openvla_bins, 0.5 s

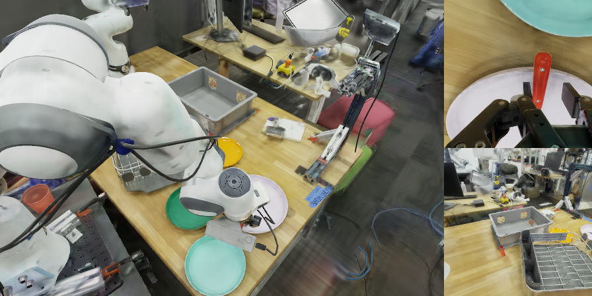R 59 242 862, 9 50 86, -92 -29 27, 40. Camera 822, 0 -70 -71

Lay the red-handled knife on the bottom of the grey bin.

128 128 128 128 128 128 116
